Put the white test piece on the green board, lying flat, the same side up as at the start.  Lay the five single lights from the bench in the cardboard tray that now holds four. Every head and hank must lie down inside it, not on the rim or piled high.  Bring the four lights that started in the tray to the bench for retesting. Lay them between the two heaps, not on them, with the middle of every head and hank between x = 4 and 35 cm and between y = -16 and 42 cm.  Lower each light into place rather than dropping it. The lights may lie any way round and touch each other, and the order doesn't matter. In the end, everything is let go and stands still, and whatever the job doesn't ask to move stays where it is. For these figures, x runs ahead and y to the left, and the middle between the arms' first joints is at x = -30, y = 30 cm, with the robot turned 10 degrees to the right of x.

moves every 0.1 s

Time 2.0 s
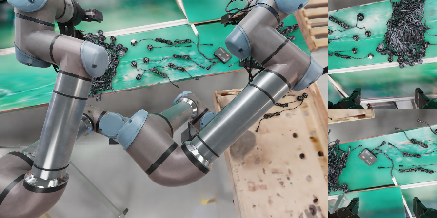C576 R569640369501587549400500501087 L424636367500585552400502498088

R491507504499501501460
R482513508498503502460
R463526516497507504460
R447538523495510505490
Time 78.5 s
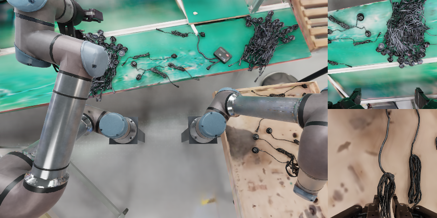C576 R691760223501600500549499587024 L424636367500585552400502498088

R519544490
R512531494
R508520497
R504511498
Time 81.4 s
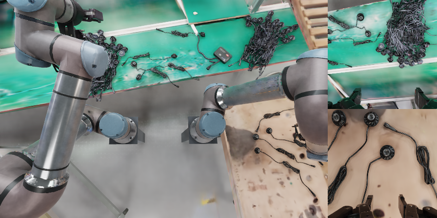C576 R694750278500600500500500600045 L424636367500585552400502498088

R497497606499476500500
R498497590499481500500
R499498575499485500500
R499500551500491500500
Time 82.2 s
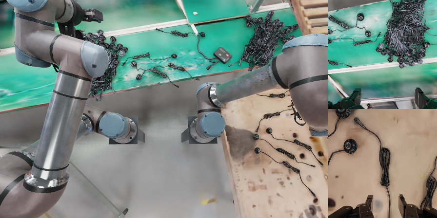C576 R693749306500600499480501598045 L424636367500585552400502498088

R500501502
hold
hold
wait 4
R492509497
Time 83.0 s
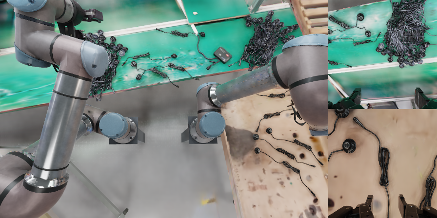C576 R693749307500600500480500598045 L424636367500585552400502498088

R483518495500499500500
R468536492500498501500
R455551490501497501500
R458556491
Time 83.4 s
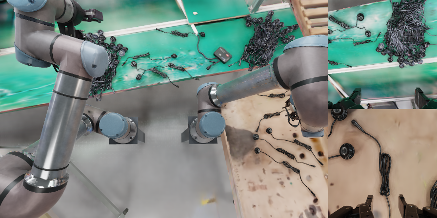C576 R687756305500600500479500598045 L424636367500585552400502498088

R465558492
R476552495
R485546497
R492533498
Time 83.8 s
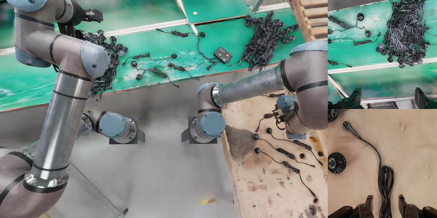C576 R681769304499600500477500597045 L424636367500585552400502498088

R495522499
R497512500
R498506500
R499503500
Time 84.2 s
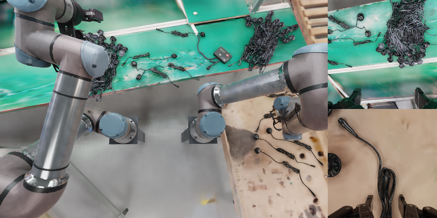C576 R680773304499600500477499597045 L424636367500585552400502498088

hold
hold
hold
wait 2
R500500500500500500460
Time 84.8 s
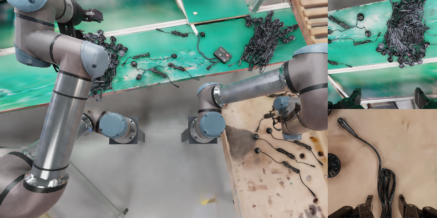C576 R680773304499600500477499597045 L424636367500585552400502498088

R500499500500500500460
R500499500500500500460
hold
R500488500500500500465
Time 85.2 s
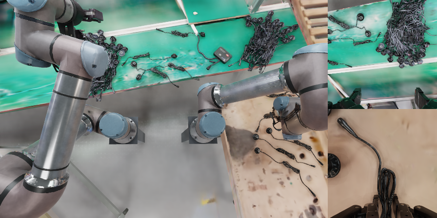C576 R680773304499600500477499597025 L424636367500585552400502498088

R500478500500500500475
R500455500500500499475
R500437500500500499475
R500419500
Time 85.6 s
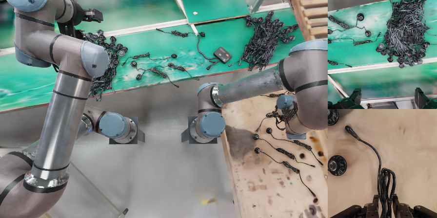C576 R680767304499600500477499597025 L424636367500585552400502498088

R500408500
R501400500
R501396500
R500394500
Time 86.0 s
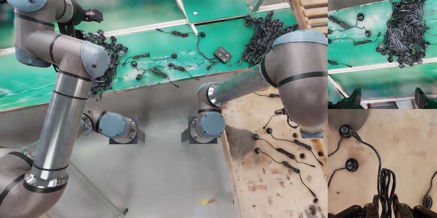C576 R680742304499600500477499597025 L424636367500585552400502498088

R500393500
R500396500
R500399500
R500414500
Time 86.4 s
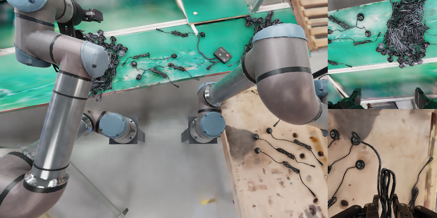C576 R680717304499600500477499597025 L424636367500585552400502498088

R500428500
R500451500
R500469500
R500483500
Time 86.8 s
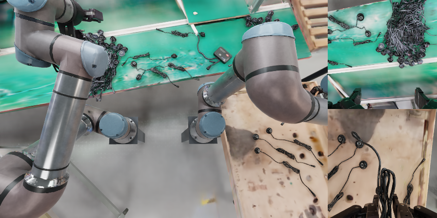C576 R680704304499600500477499597025 L424636367500585552400502498088

R500491500
R501495500
R501497500
hold
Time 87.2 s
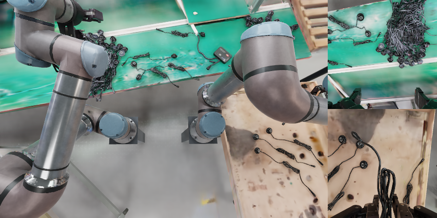C576 R680702304500600500477500597025 L424636367500585552400502498088

hold
hold
hold
hold
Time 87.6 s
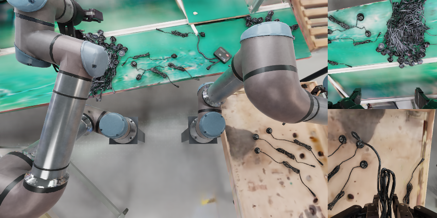C576 R680701304500600500477500597025 L424636367500585552400502498088

hold
hold
hold
hold
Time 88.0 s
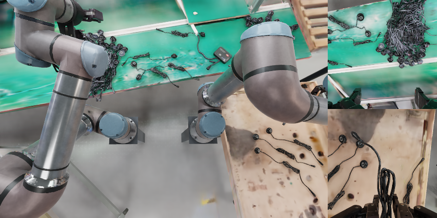C576 R680701304500600500477500597025 L424636367500585552400502498088

hold
hold
hold
hold
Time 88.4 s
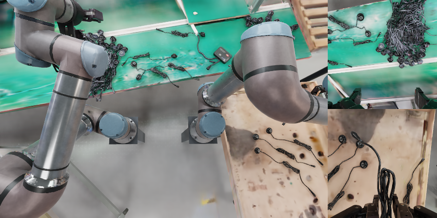C576 R680702304500600500477500597025 L424636367500585552400502498088

R490496505
R480492510
R460483520499503500490
R443475529499505500490
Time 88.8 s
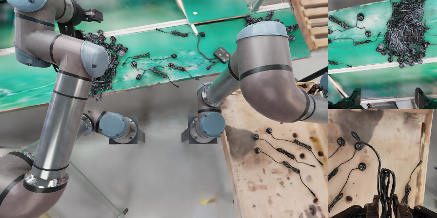C576 R676700306500600500478500598025 L424636367500585552400502498088

R427469536499507500490
R417465541499509500490
R411462543500511500490
R408461545500513500490
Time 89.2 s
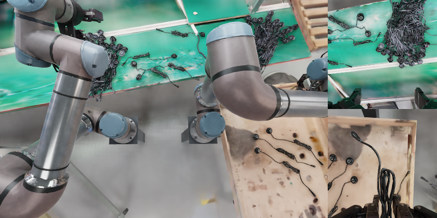C576 R657692315500600500485500599025 L424636367500585552400502498088

R406461545500514500490
R405461546500515500490
R404461546500515500490
R404461546500516500490
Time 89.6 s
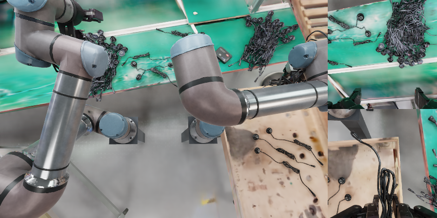C576 R638684325499600500495500600025 L424636367500585552400502498088

R404463547500516500490
R404465548500517500490
R405469551500517500490
R406472554500517499490
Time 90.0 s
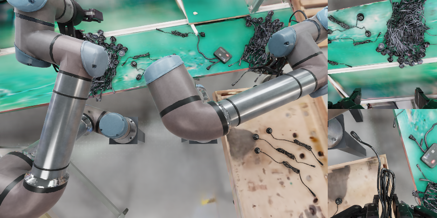C576 R612675338499600499511501599025 L424636367500585552400502498088

R407479558500517499490
R408485561500517499490
R410492564500517500490
R412498567500516500490
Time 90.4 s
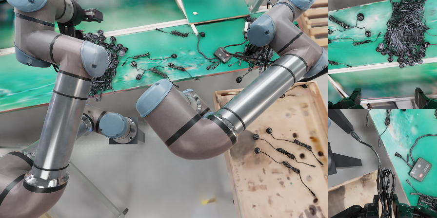C576 R590671353500600499525501597025 L424636367500585552400502498088

R413505569500516500490
R414509571500515500490
R413516570500514500490
R413521568500514500490
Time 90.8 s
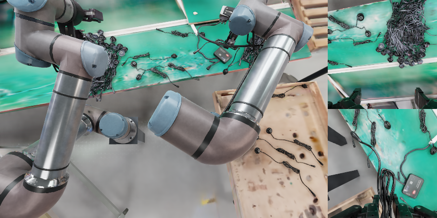C576 R572673367499600499536501593025 L424636367500585552400502498088

R412528564500513500490
R411533561500512500490
R411539557501509500490
R411544553501506500490
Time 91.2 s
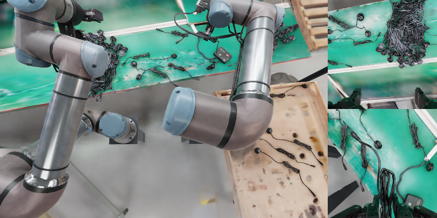C576 R548681384499600499546501589025 L424636367500585552400502498088

R412549551501503500490
R413552549
R415556547
R416559546
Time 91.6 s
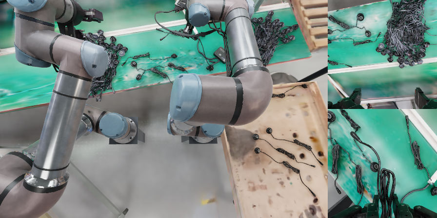C576 R530692395499600499548501588025 L424636367500585552400502498088

R419564545
R420567544
R423570542
R424572541
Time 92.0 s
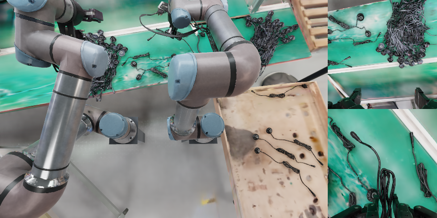C576 R509710406499600499548501588025 L424636367500585552400502498088

R434576536
R442580532
R457573524
R469565517
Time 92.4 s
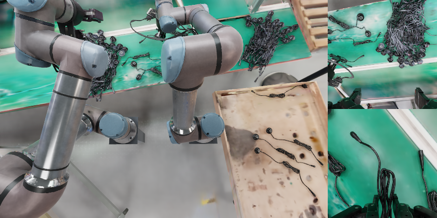C576 R495726413499600499548501588025 L424636367500585552400502498088

R479554512
R485545508
R490531506
R494520504
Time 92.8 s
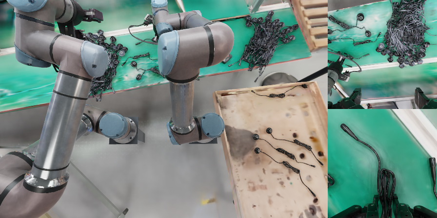C576 R490739416499600499548501588025 L424636367500585552400502498088

R497511502
R498505501
R499502501
hold
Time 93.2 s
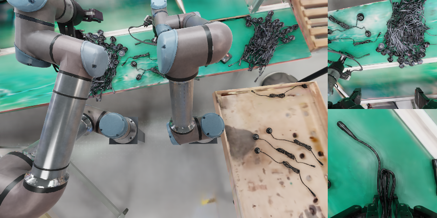C576 R490741416499600499548501588025 L424636367500585552400502498088

hold
hold
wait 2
R500499500500500500521
R500499500500500500521
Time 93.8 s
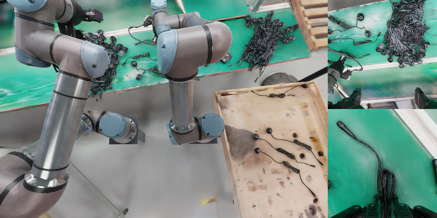C576 R490742416499600500548501588025 L424636367500585552400502498088

R500487500500500500521
R500475500500500500521
R501456493500501500519
R503440486
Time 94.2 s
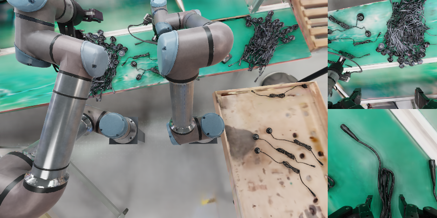C576 R490737416499600499548501588046 L424636367500585552400502498088

R507443463
R511450442
R515464420
R517476405
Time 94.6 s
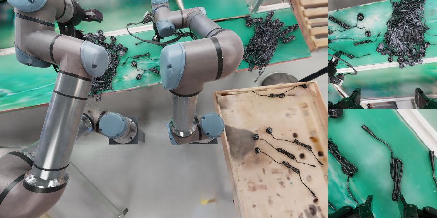C576 R491725407499600500548501588045 L424636367500585552400502498088

R519484396
R520488392500500499500
R520490393
R520492395
